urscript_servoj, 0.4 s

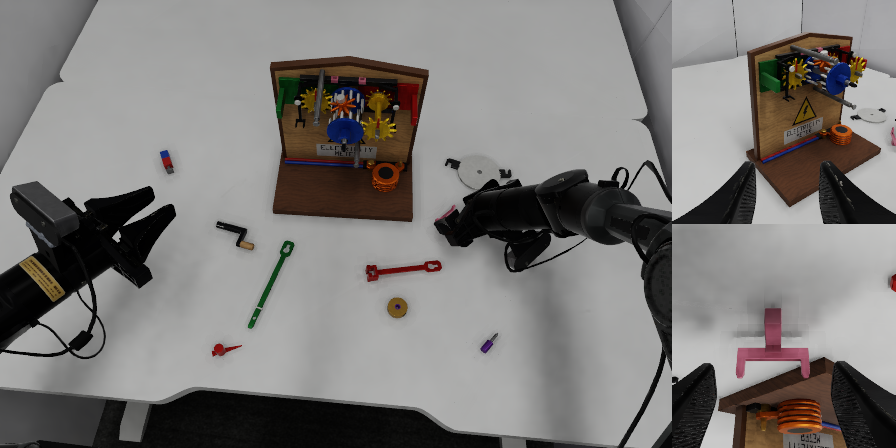R joints 4 116 -63 59 26 86, 428 -194 48, 39 41 -82, -73 69 0, 60. L joints 8 71 -13 51 -56 -27, 296 203 220, 82 -54 -17, -55 -84 1, 32. Camera 16 -43 702, 50 5 -87, 10 -99 0
servoj([0.0712, 2.0236, -1.1035, 1.0213, 0.4559, 1.5064]) # right
rq_move(101) # right
servoj([0.1376, 1.2396, -0.2278, 0.8913, -0.9730, -0.4747]) # left
rq_move(172) # left

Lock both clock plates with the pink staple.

servoj([0.0703, 2.0307, -1.1180, 1.0279, 0.4636, 1.5055]) # right
rq_move(100) # right
rq_move(170) # left
